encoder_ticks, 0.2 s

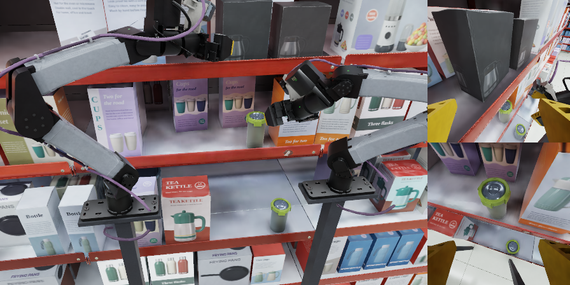R joints 63 37 36 -49 31 36, 162 -176 161, 70 26 -66, 30 -95 -6, 93. L joints -60 55 63 -18 -8 -1, 188 31 386, 61 -77 -16, -78 -62 0, 92. Camera -638 152 607, 83 -12 -54, -14 -99 1
2768,2467,2455,1487,2396,2461,93,1363,2673,2770,1844,1951,2034,92

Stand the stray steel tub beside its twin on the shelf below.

2848,2534,2393,1578,2482,2559,93,1363,2673,2770,1844,1951,2034,93
